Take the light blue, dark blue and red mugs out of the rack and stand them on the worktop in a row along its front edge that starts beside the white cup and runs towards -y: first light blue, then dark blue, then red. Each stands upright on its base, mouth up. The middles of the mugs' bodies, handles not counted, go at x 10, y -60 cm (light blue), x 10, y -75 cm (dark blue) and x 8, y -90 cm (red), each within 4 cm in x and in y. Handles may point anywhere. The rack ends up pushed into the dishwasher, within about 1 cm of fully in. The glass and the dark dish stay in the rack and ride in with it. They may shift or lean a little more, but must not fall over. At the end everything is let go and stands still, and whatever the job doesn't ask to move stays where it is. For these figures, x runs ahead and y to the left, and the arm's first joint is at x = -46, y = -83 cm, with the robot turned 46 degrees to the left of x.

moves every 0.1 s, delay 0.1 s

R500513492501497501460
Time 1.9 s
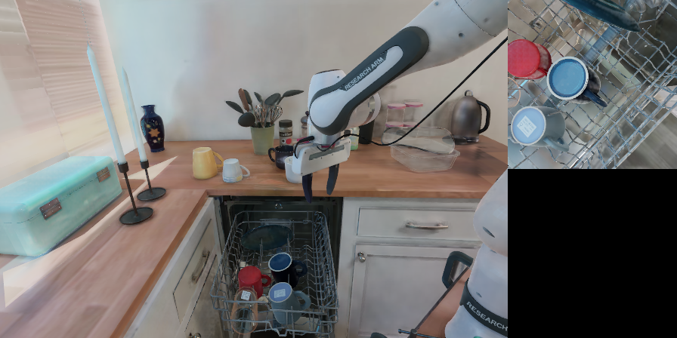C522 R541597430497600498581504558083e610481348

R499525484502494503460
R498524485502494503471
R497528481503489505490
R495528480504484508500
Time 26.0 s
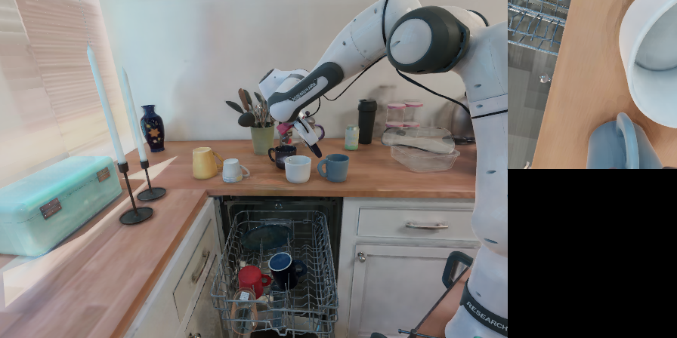C522 R553586491551585511485496599033e584496388

R490488432496502520500
R492495435497501520500
R493501435497502521505
R494505435498503522505
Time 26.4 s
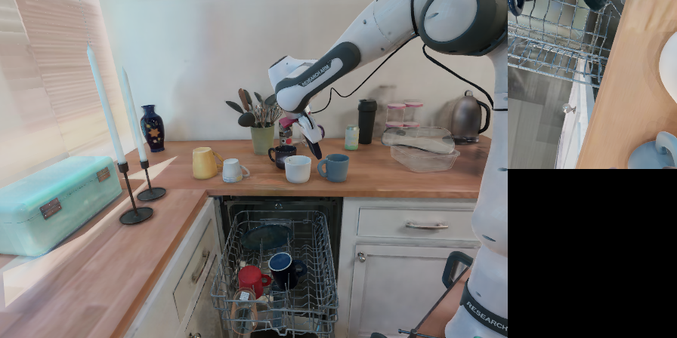C522 R549584477536593508487496599034e591489378

R495506438498503521500
R497510440498503521500
R497514441498503521500
R498515446498502520500
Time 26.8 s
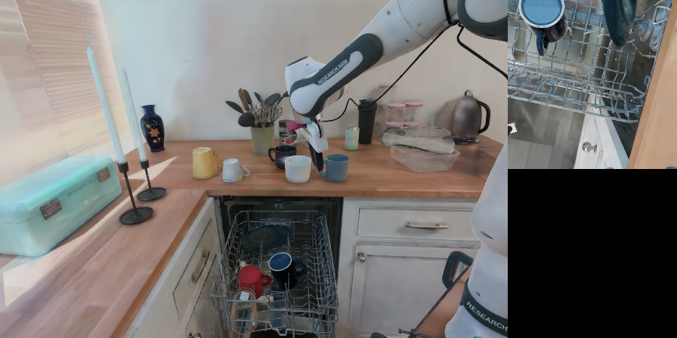C522 R547590463517598506492495600037e599484366

R499518449499502521500
R499521451499502521500
R499520455499502520500
R499523457499502520500
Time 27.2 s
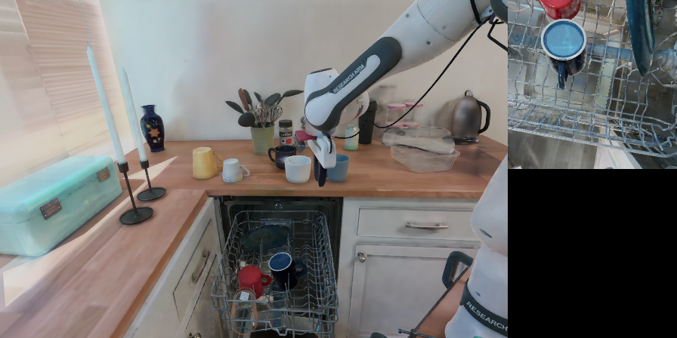C522 R546599453501600505495495600037e603482360

R496525459499502521500
R495523462499502520500
R494526465500502520500
R492527469500502520500
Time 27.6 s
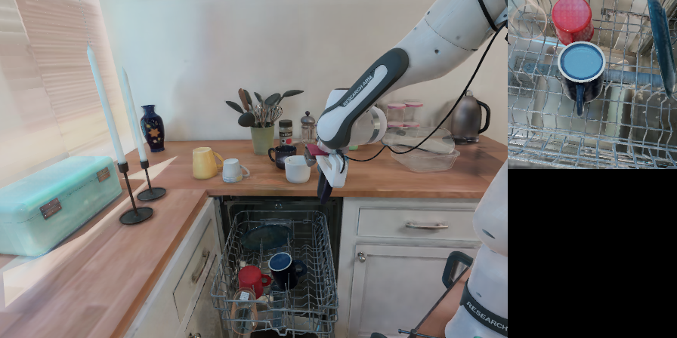C522 R546610445483598504499495600037e606482358

R491528472500502519500
R490533477500502516500
R489537482500502512500
R487541485500501510500
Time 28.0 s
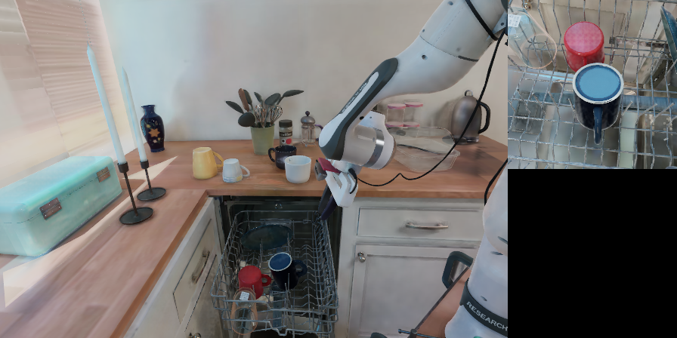C522 R545620438465594505503496600037e604482361

R488530490500501506500
R485530495500500504500
R480531499501501504500
R477536499501500504500
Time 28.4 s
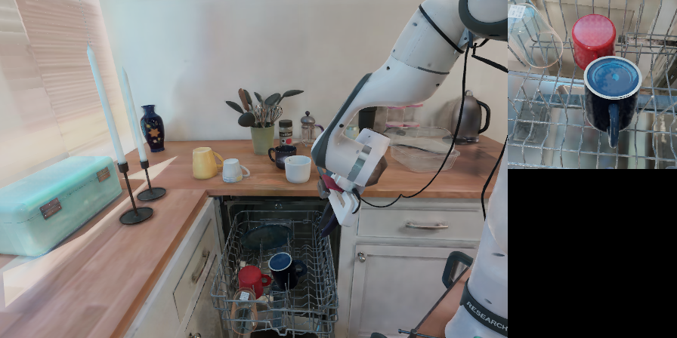C522 R544632434461592504504497600037e595485368

R480527499501500503500
R478528499
R476524499500500503500
R475522498501500504500
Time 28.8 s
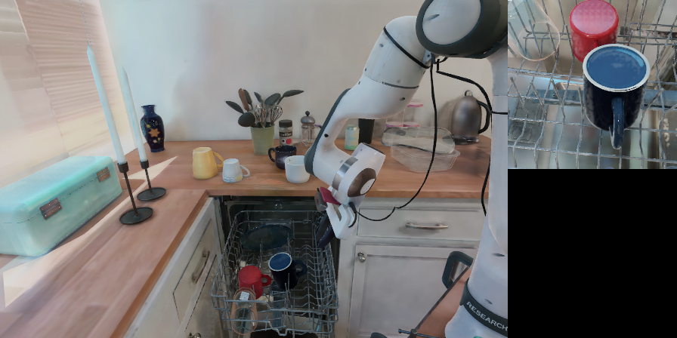C522 R543643434461592505503496600037e584490375

R475519498500500504500
R478511497500500504500
R478508497500501505500
R478504497500501505500
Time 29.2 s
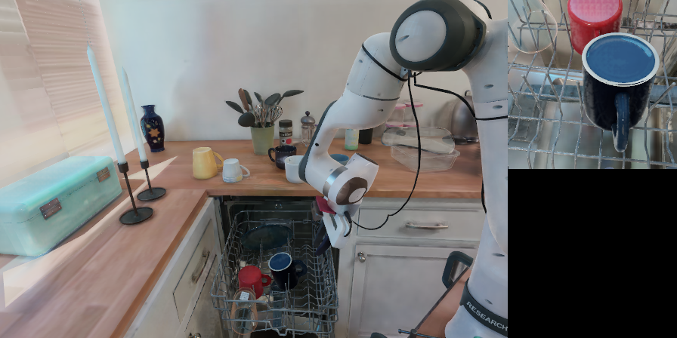C522 R541650434462592505503496600037e577494380

R478503497500500505500
R478502496500500505500
R478502496500500506500
R479503495500500506500
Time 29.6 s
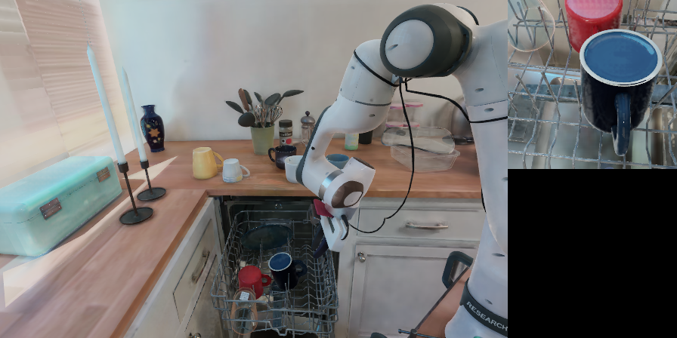C522 R539653435462593505503496600037e574497382

R479503496500501505500
R481501496501501505500
R481498496501501505500
R482495495501500505500
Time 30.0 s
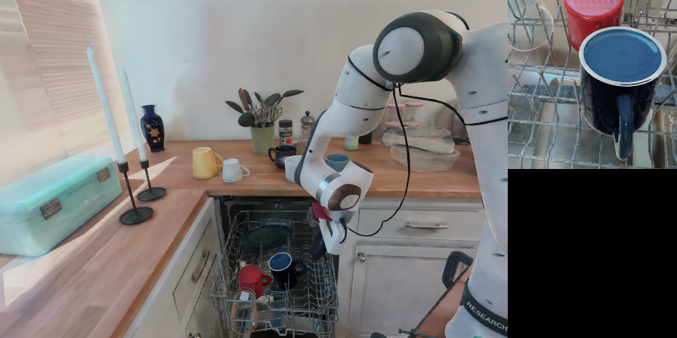C522 R538656435462592505503496600037e572499383

R483493495500500505500
R483492495500500505500
R483492495500501505500
R484492495500501505500
R484492495500501505500
R484492495500501505500
R484492495500501505500
R484492495500501505500
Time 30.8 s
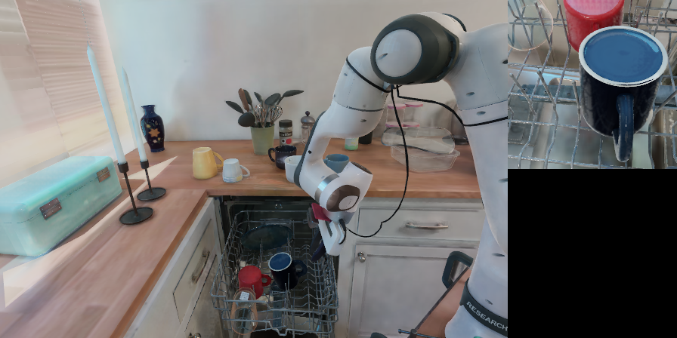C522 R537656435462592505503496600037e572499384

R486492495500500505500
R490493496500500504500
R495494498
R498494499
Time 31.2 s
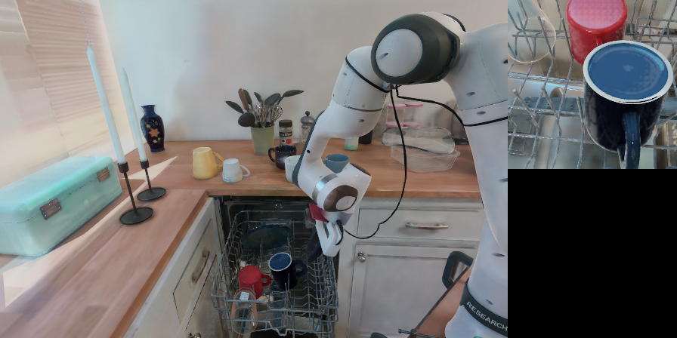C522 R534656434459591505504496600037e572499383

R498494499
R498494499
R499494499
R499494499
R499494499
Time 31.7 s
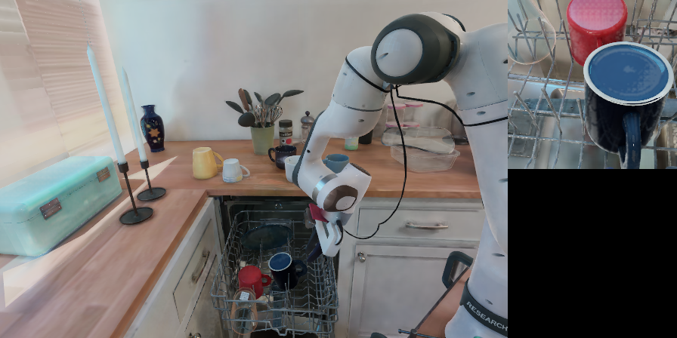C522 R534656434459591505504496600037e572499383

R499494499
R499494499
R499494499
R500495499
R502497498
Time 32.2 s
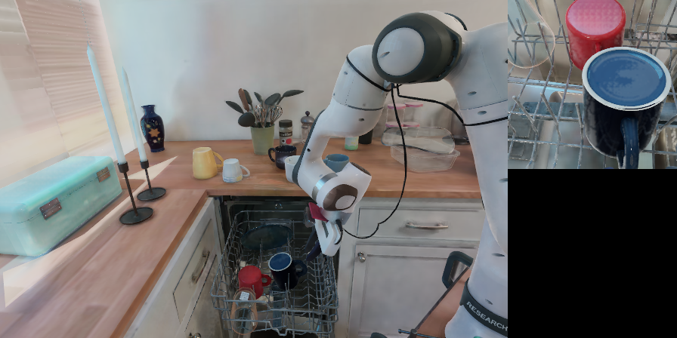C522 R533655435458590505504496600037e572499383

R503499497
R503500497
R504500497
R504500497
R504500497
R504500497
R504500497
R503500497
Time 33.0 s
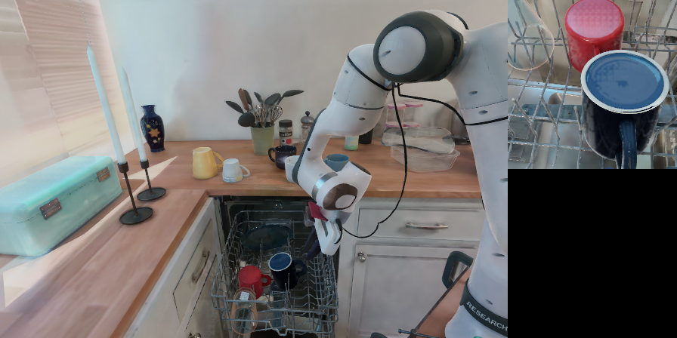C522 R533655434458590505504496600037e572498383

R502499498
R501499499
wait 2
R496510502
R492519503500499500500
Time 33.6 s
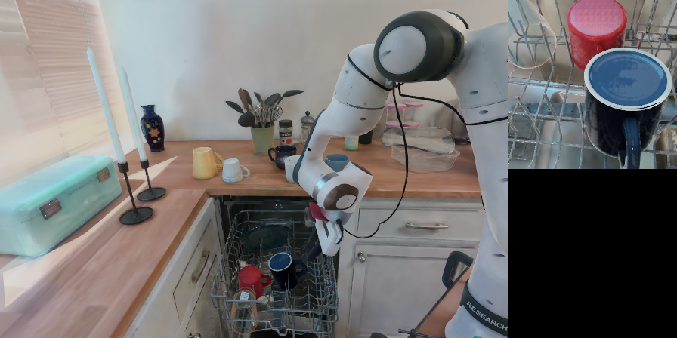C522 R533655434458590505504496600037e572498383

R491524505
R489530506
R489532507
R489532507500499498500
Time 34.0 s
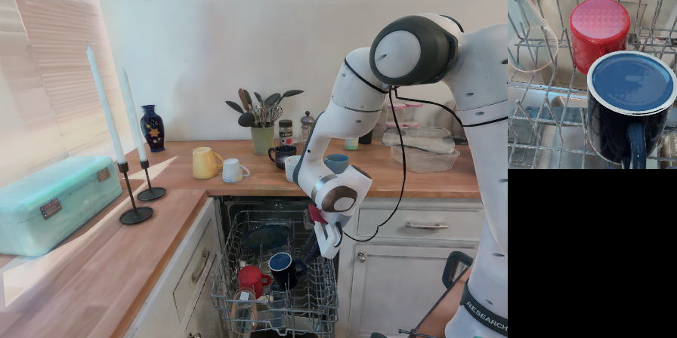C522 R532657433456590505503496600037e571500384

R490530506
R492525506
R492522505
R492521505
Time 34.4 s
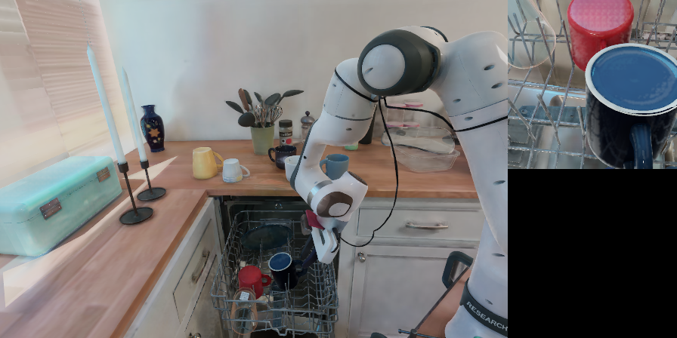C522 R530662434456590504503496600037e567504386

R492520504
R492521504
R494520503
R495518503
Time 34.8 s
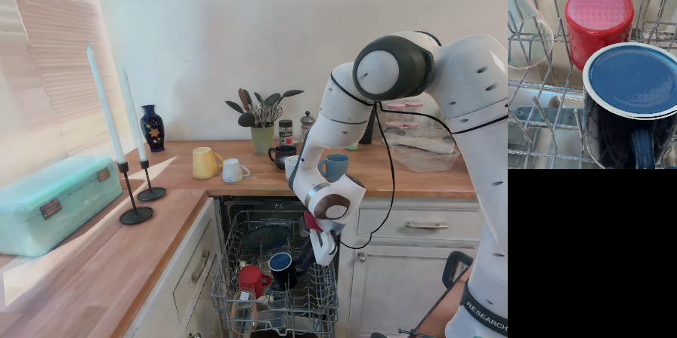C522 R528664435456590505503496600037e565506387

R496516503
R497514503
R497513503
R497512503
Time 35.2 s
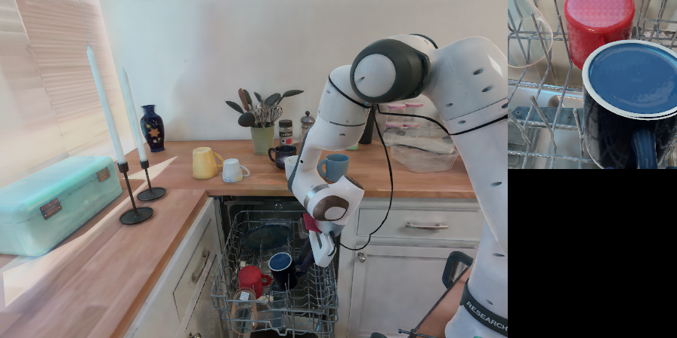C522 R528665435456590505503496600037e564507388

R497512502
R497512502
R497512502
R497512502
R497512502
R498512502
R499510502
R501507502
R501503502
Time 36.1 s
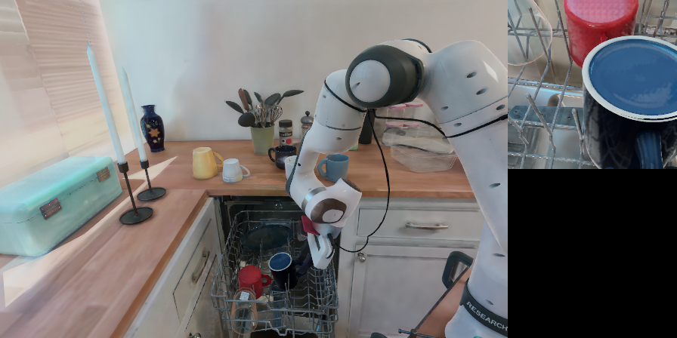C522 R527668435457590504502496600037e563509389

R502500502
R502499502
R502498502
R502498502
R502498502
R502498502
R502498502
R502498502
R502499501
R502499501
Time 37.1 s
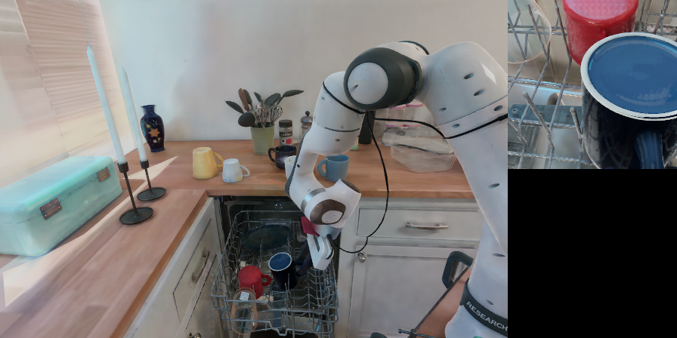C522 R527669435457590504502496600037e562510389

R501499501
hold
R501499501500500500463
R501499501500500500463
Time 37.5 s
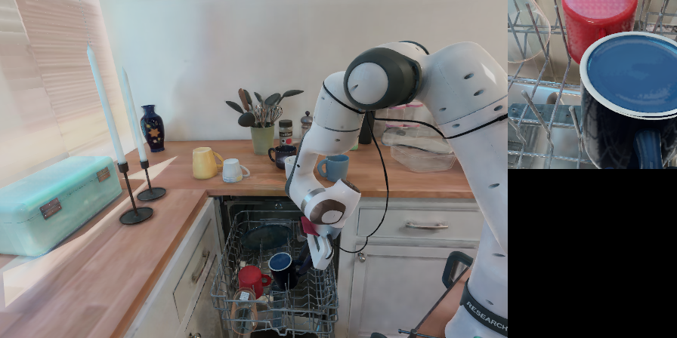C522 R527669435457590504502496600029e562510389

R501499500500500500479
R501499500500500500490
R501499500500500500490
R501499500500500500490
R501486500
R500473500
R500451500
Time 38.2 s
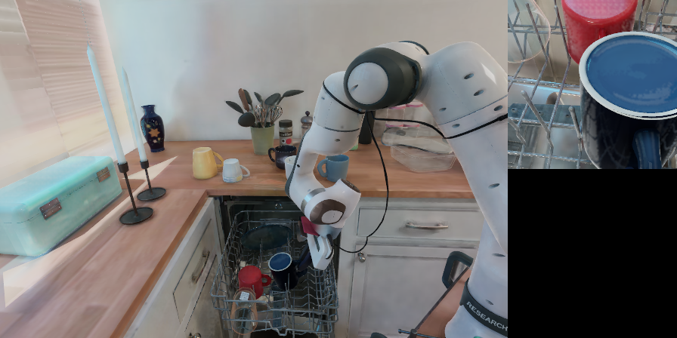C522 R527668435457590505502496600011e563509388

R499430498
R502412495
R503425493
R508421493
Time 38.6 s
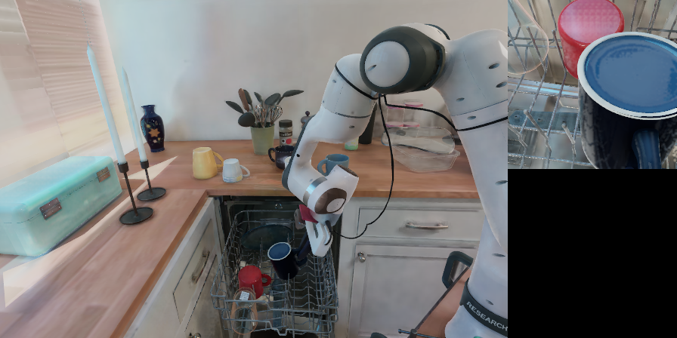C522 R527656437459591504502496600011e569501384

R518423494499500499490
R518441494
R521440494499501496490
R518454491499500497490
